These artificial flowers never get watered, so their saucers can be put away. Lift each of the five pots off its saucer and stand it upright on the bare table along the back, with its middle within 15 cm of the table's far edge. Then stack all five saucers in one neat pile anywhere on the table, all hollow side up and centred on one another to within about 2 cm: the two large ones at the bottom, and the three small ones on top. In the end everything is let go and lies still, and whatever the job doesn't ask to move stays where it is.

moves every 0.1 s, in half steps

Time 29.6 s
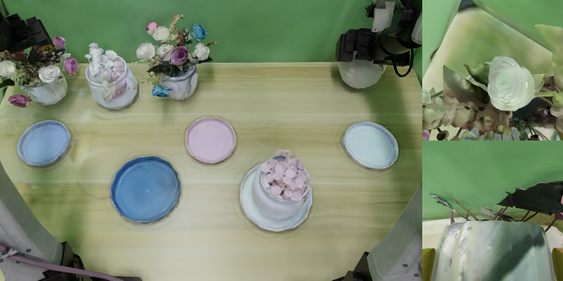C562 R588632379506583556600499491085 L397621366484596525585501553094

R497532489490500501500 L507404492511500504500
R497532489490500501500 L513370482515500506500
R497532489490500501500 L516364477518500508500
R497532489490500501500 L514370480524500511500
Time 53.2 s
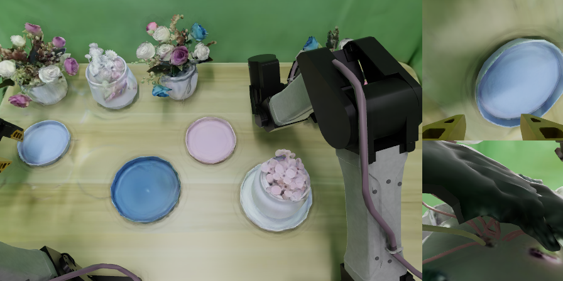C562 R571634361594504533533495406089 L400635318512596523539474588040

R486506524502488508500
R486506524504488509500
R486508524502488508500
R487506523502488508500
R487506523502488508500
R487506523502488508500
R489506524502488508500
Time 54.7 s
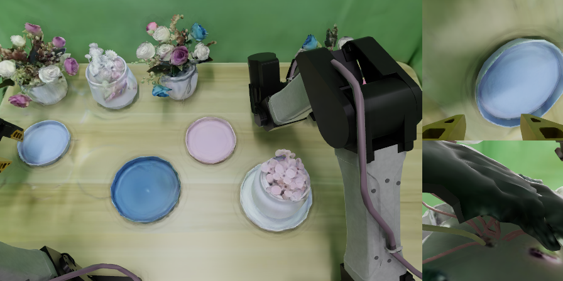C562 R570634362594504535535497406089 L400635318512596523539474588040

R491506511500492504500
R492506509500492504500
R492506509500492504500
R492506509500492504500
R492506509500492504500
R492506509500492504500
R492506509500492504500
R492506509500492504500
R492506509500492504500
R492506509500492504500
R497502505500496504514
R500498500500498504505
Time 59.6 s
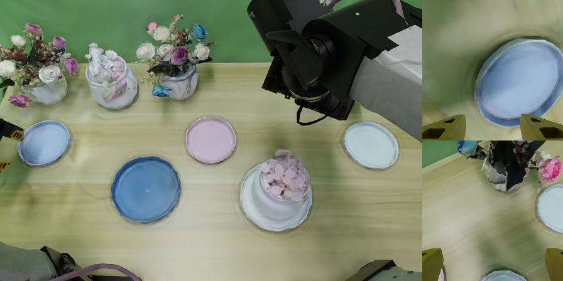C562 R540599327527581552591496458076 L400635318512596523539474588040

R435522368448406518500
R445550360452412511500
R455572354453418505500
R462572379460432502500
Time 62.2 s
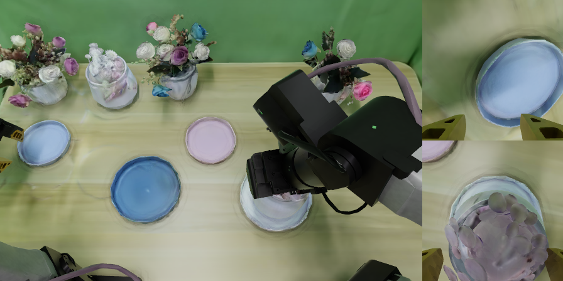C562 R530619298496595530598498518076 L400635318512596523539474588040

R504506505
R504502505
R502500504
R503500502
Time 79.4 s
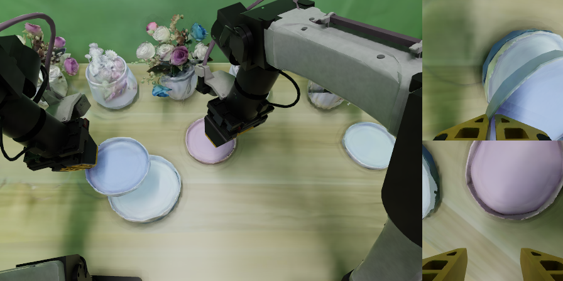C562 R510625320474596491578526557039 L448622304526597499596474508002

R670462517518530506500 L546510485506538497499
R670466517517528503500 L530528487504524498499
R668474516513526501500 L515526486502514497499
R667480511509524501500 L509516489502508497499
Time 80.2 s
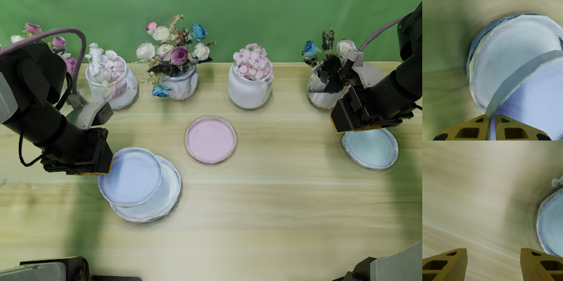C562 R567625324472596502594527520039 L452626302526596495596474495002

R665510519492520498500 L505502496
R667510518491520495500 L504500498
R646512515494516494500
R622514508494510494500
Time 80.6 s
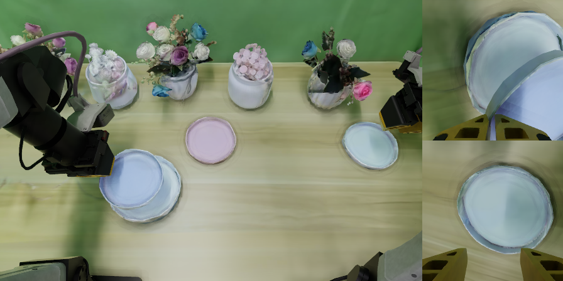C562 R591630327470595500595530503039 L453626302527596496596473494002

R580524502495504493500
R553534500497500494500
R531522499500498493500
R524508498501496494500
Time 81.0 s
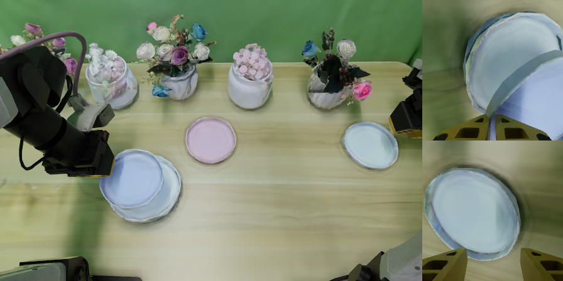C562 R597635327469595498595531500039 L453626302527596496596473494002

R519498495501496494500
R517496494500498496500
R517496494
R517498494500498496500
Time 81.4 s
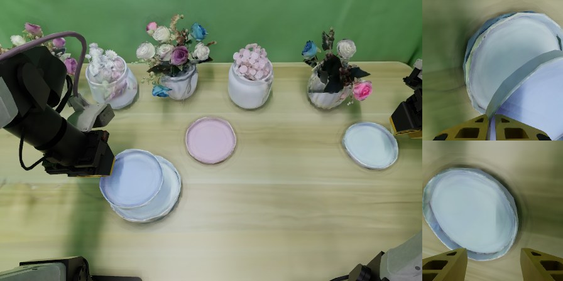C562 R598635327470595498595530501039 L453626302527596496596473494002

R515498495
R511496497
R504496500
R503496502
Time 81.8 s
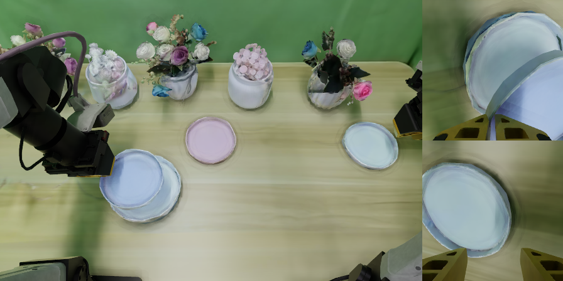C562 R599635326471596498596529502039 L453626302527596496596473494002

R502496504
R502496504
R502496504
R502496504
hold
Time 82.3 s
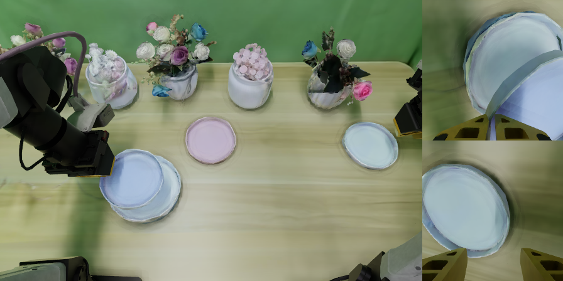C562 R599635326471596498596529502039 L453626302527596496596473494002

hold
hold
hold
R500524500 L502518504
R503548499 L504536509
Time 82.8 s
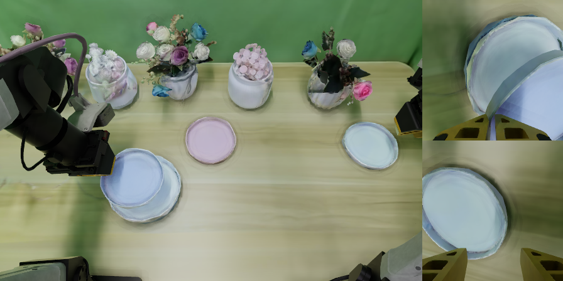C562 R600635328473596500596527502039 L453627303527596498596473493002

R499562495 L506558506
R490568481491500504500 L508572502493500500499
R488556481491500504500 L508566493488500500499
R488544481493500505500 L506552490488498500499
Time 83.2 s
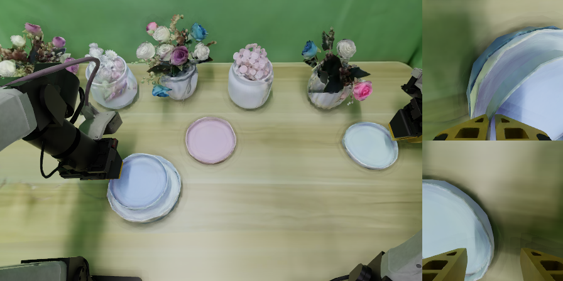C562 R601643328474596501596526502039 L453637305527596499596473493002

R488540484493500505500 L504530493493498500499
R487542483493500505500 L504516493493500500499
R487534483493500505500 L503510495493500500499
R488526481493500505500 L503508495
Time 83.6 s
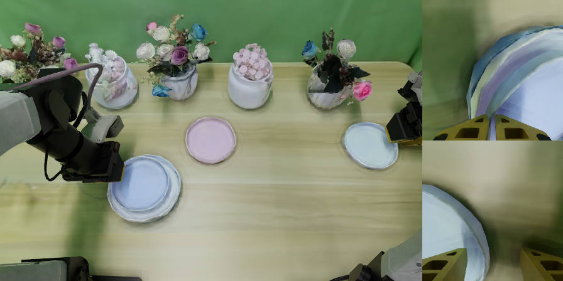C562 R601646328473596501596527502039 L453639304527596498596473493002

R487522483494500503500 L503508495
R487522483494500503500 L503508495
R488520481493500505461 L502506497496500500514
R487520483493500505461 L501502498497500501511
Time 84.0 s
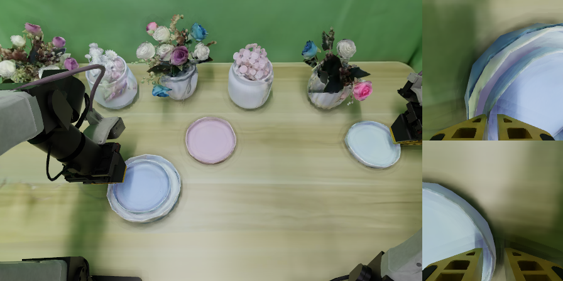C562 R601646328473596501596527502010 L454640304528596497596472494009

R487518483494500503486 L500500500500500500506
R488516484494500503500 L496500500
R498480496497500501500 L488470514502500504500
R505444507502500497500 L480438527510500503500
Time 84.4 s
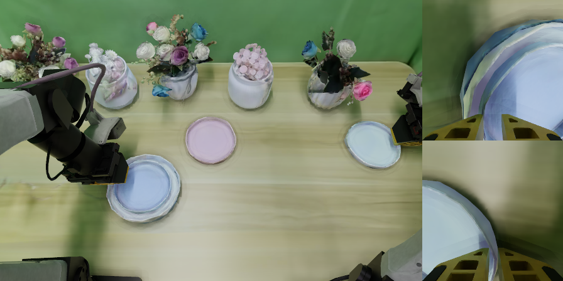C562 R600646327472596499596528502005 L454638303528596495596472494012

R500432500500500500496 L462414534517490507500
R501422503503500499496 L448406530523484509500
R501436505505500496496 L417408517531460518528
R506446513510500494496 L392412511537440528528
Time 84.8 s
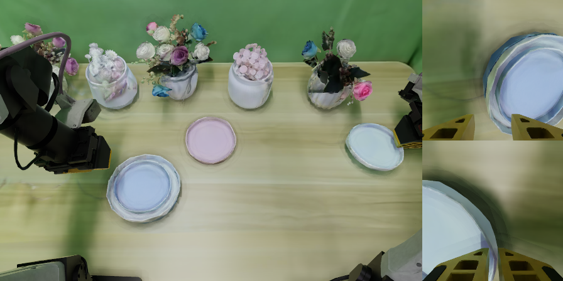C562 R599642324469595493595531500005 L445626306522597507597477505033

R510450519514500492496 L378426499533426535513
R510452519514500492496 L375440488525418537500
R510452519514500492496 L397460482513428533500
R510452519514500492496 L416474482509440528500
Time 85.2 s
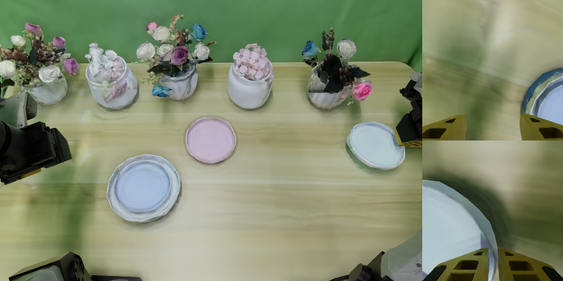C562 R599640325470595495595530500005 L429619304500598522592491539039

R509458517510500494496 L446482490507462520500
R504476509506500497496 L466488494505478512500
R500494504 L481492496505488507500
R496504500 L487492499504492505500
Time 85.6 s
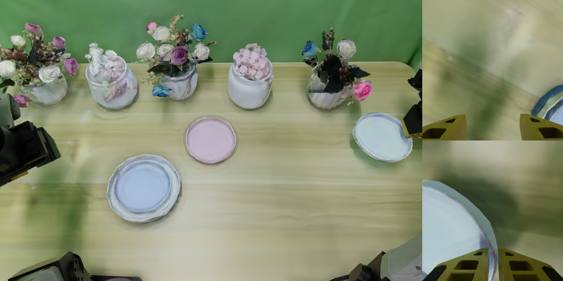C562 R600635327473596499596527502005 L425618303493597522587496549039

R496504500 L488492500504494505500
R496504500 L488492500504496505500
R498504499 L491492499505496503500
R498504499 L496494500
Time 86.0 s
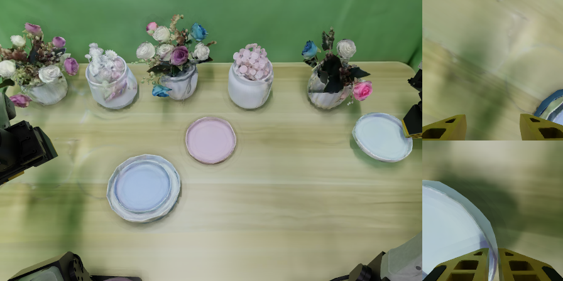C562 R600635327473596499596527502005 L424617303491597523586496551039

R498504499
R497504498
R497502498
R497502498
R497502498
R474500492499496502496
R453496485499492502496
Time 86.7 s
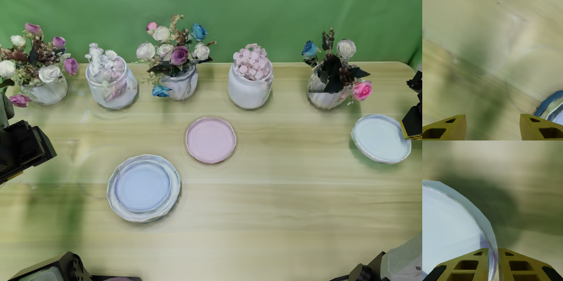C562 R599636325471596497596529502005 L423617303490597524586496551039

R414488473500484500496
R384478472504476498496
R363472465503472499496
R358474462503474499496
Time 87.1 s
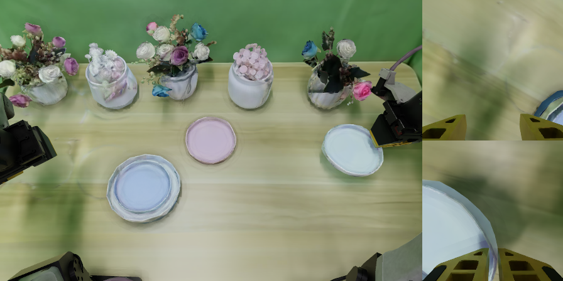C562 R579633319473596493594528517005 L423617303490597524586496551039

R356480461502476501496
R355480460500476500496
R354482464500478500496
R354482469500480500496
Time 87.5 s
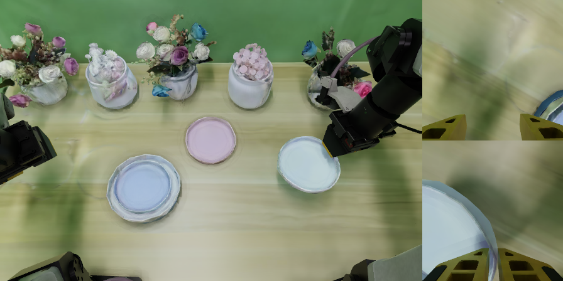C562 R554629312475596489589527536005 L424617303490597524586496551039

R353482475497480501496
R351482479497482501496
R351482486497482501496
R349476498500484500496
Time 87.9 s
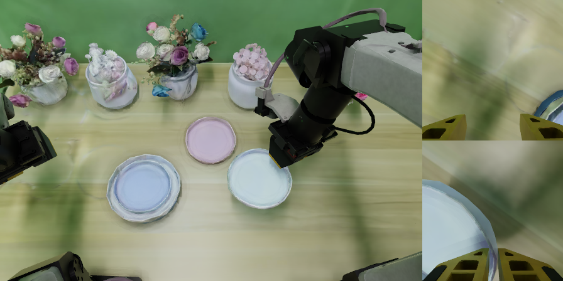C562 R528626307478596484581527552005 L424617303490597524586496551039

R345474512502484501496
R345482512497484498496
R348486512495484497496
R347486513497482498496
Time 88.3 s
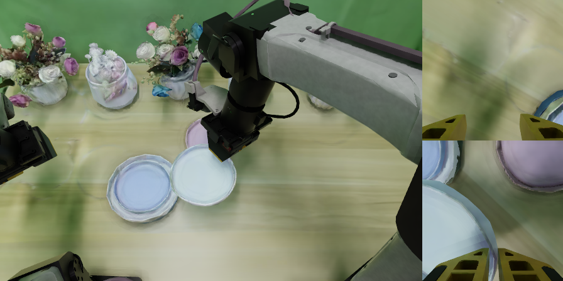C562 R502622308480596482571527565005 L424617303490597524586496551039

R351486514497482498496
R356490514497480498496
R384502514498486499496
R410514513498490499496
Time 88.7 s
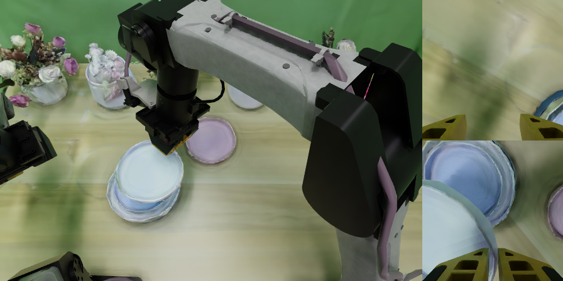C562 R480619310482596480563527573005 L424617303490597524586496551039

R447532508498496496496
R465548508499498497496
R484542504
R492532502
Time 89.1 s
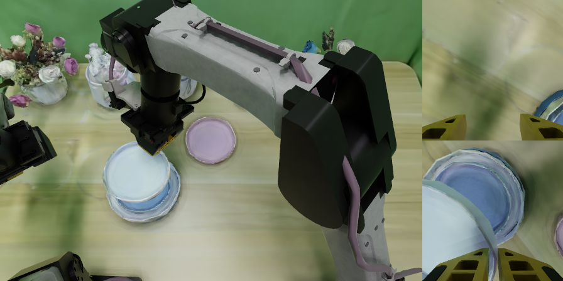C562 R475621311482596480561527575005 L424617303490597524586496551039

R499530497495500493496
R498528499495500493496
R497528498497500494496
R497528498497500494496
R498520499
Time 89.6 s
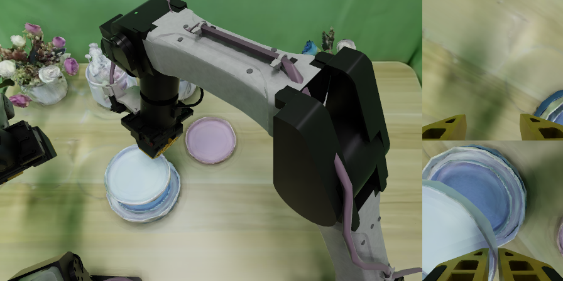C562 R474624310483596478561527574005 L424617303490597524586496551039

R499514502
R500506504
R500502504
hold
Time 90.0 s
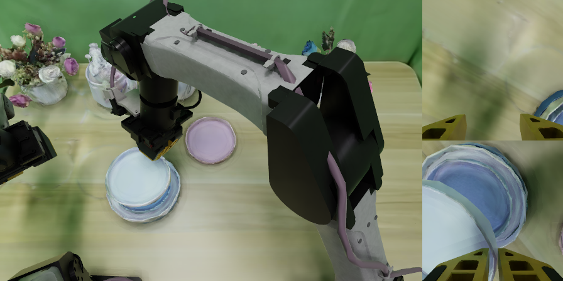C562 R474625310484596477562527574005 L424617303490597524586496551039

R500498504
hold
hold
R494516503
R489532503
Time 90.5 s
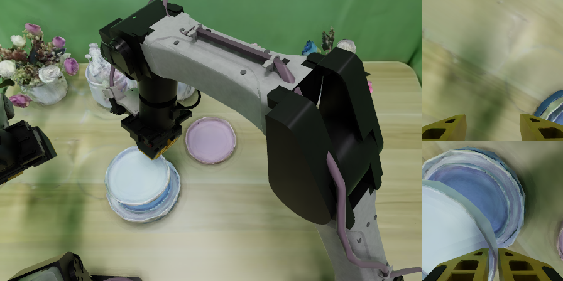C562 R473626311483596479561527574005 L424617303490597524586496551039

R491554499
R500570493496500495496
R506564490494500494496
R511550488494502494496
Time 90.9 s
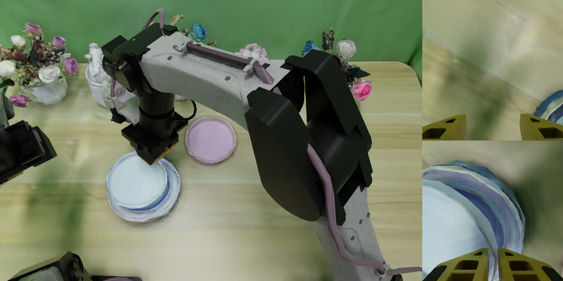C562 R471635312483596480561526575005 L424617303490597524586496551039

R510526490495500497496
R508514491
R507508492
R507508492
R507508492
R507508492
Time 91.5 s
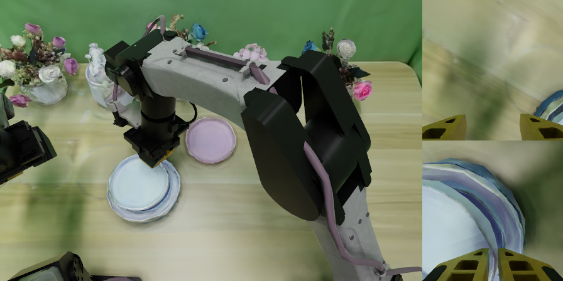C562 R472637311483596479561527574005 L424617303490597524586496551039

R507506492497500498514
R503504495498500499511
R502502497498500499507
hold
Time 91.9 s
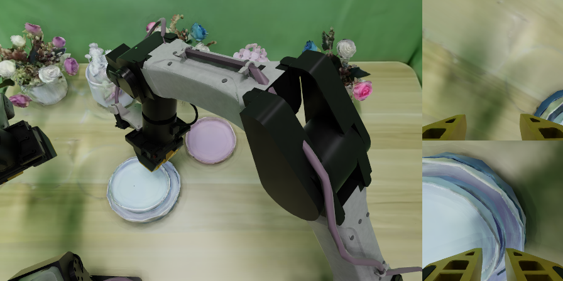C562 R472638311484596478562527574015 L424617303490597524586496551039

R496470511502500504500
R491440523505500507500
R497420529508502509500
R504414530510504510500
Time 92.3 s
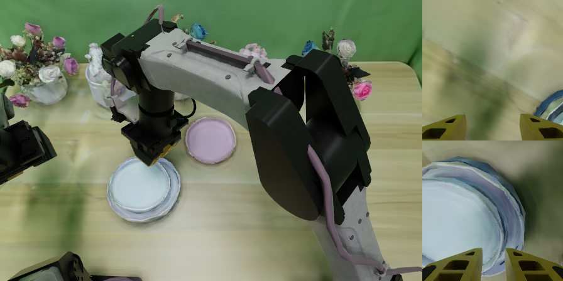C562 R472633312484596479562527574015 L424617303490597524586496551039

R540426519509512508540
R564424514516520509540
R602428499521532508540 L520502505497508501500
R626436494527542506539 L541506510495516501500
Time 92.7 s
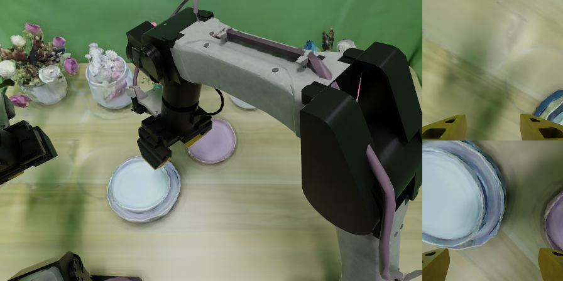C562 R484627311480597484569525568075 L425617303491597524587496549039

R648448488525550501527 L582512517488530505500
R657458489525556496509 L612516523483540509500
R659466488525558493500 L631520525480546511500
R658470487526556492500 L635516527482544515500
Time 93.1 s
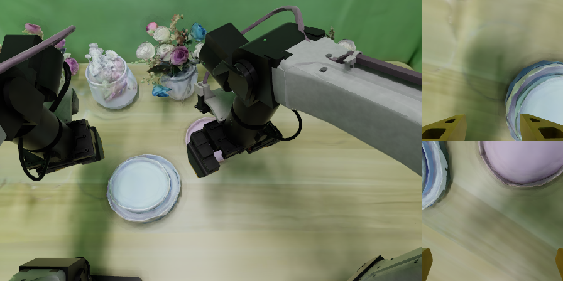C562 R509622306479598498585519548093 L445621307494599516597502523040

R658472487525556489500 L637508535487544518500
R660474486526556487500 L638502541492544518500
R661476485524556486500 L640502542493546519500
R663478478523554483500 L642504543493548519500
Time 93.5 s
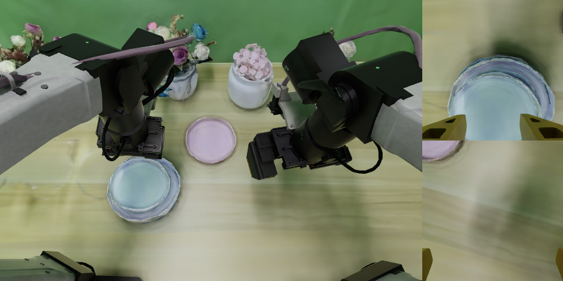C562 R535620303486598514597511521093 L470624312490599510599511493039

R657480475520550481500 L644504542495550520500
R652482472518546480500 L644506542497552521500
R624486477513534482500 L644506539499554522500
R595490479509522484500 L641508540499556522500
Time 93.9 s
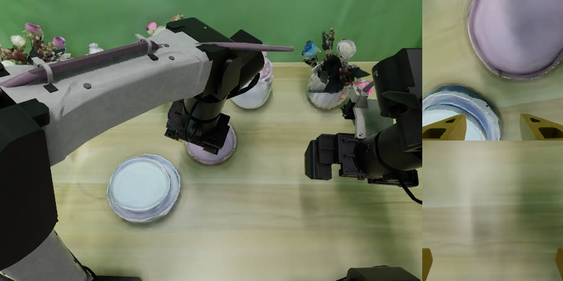C562 R557618300497597524600505493093 L494627318482598509592520466040

R555494485505508487500 L617512533501550519500
R529494489503500490500 L594516529503542515500
R516492493502498492500 L557526517504530514500
R513492494502500492500 L539536513504522509500
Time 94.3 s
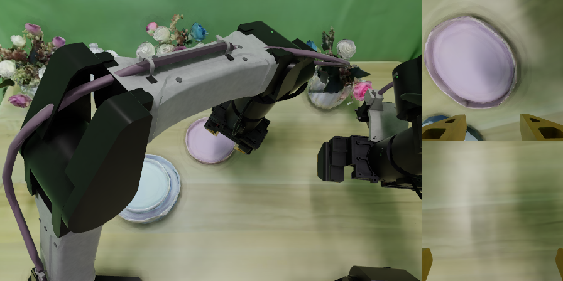C562 R561618299499597525600503492093 L508632322478597512583525449039

R511492493503500495500 L519526507502516508500
R511492493503500495500 L515512506503512506500
R509492496 L511504502502510504500
R506496497 L512502503502508504500
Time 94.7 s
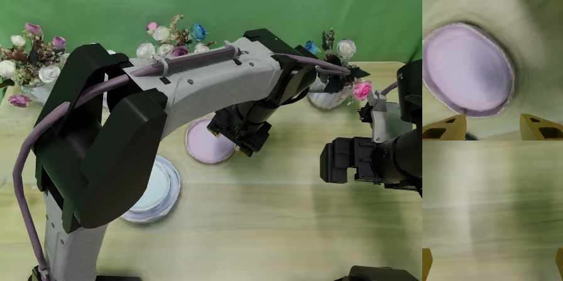C562 R562617299501597526600501492093 L509634322477597512581526447039

R505498499 L512502500502508504500
L512502500502508504500
L511500502503506502500
L508498502
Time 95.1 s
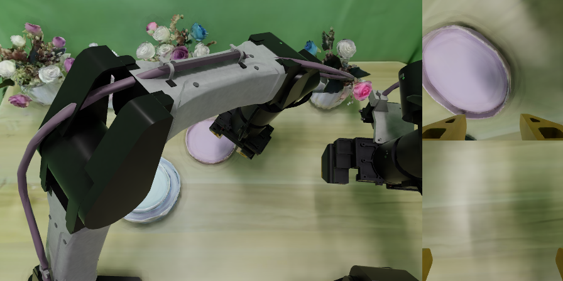C562 R562617298502597526600500492093 L509635322476596513579528445040

L505496503
L503498502
hold
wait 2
L503524499
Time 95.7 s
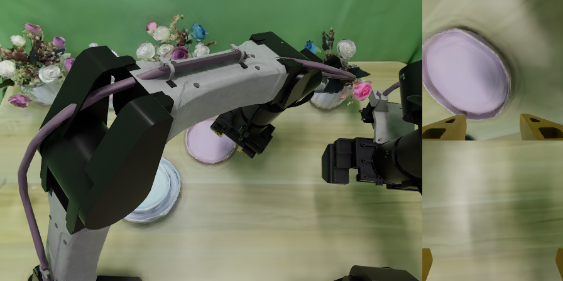C562 R562617298502597526600500492093 L510634323477596515579528445040

L506550497
L499564490
L486568480492500509500
L482554483493498508500
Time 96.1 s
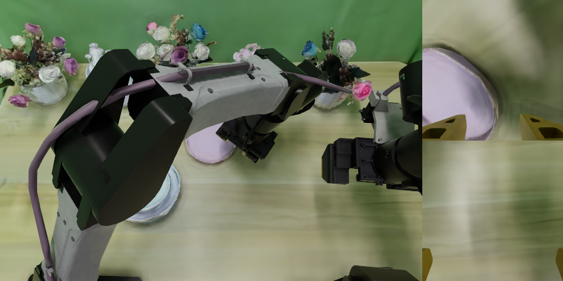C562 R562617298502597526600500492093 L513642323478596517579527445040

L485542487494498506500
L485536487495498504500
L485536487495498504500
L483530486494498506500
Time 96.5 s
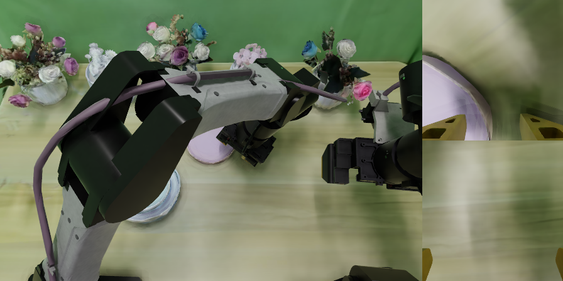C562 R562617298502597526600500492093 L513646324478596517579527445040

L483522486494498506500
L483520486494498506500
L483520486494498506500
L483518486494498506460
L483518486494498506460
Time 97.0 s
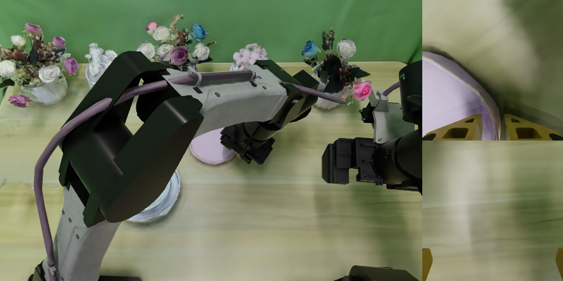C562 R562617298502597526600500492093 L512647323477596517578529445009

L486512488495498504486
L491510488495498501500
L501476494497498498500
L512440503500498493500
